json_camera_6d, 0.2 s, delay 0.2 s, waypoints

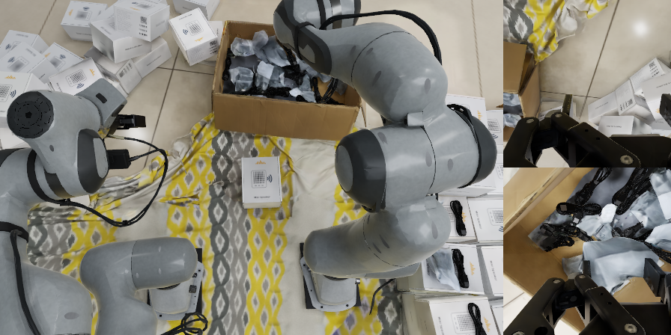R 181 -352 955, 8 24 97, -69 -69 23, 57. L -329 -111 788, -3 -10 99, -100 4 -3, 87. Camera 1080, -1 -33 -94
{"right": {"position": [0.181, -0.352, 0.955], "rotation": [-0.722, 0.683, -0.110, -0.687, -0.689, 0.232], "gripper": 0.057}, "left": {"position": [-0.329, -0.111, 0.788], "rotation": [0.037, 0.994, 0.103, -0.999, 0.040, -0.026], "gripper": 0.087}}

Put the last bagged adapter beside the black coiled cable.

{"right": {"position": [0.261, -0.265, 0.902], "rotation": [-0.760, 0.635, -0.136, -0.648, -0.725, 0.233], "gripper": 0.017}, "left": {"position": [-0.329, -0.111, 0.788], "rotation": [0.037, 0.994, 0.103, -0.999, 0.040, -0.026], "gripper": 0.087}}
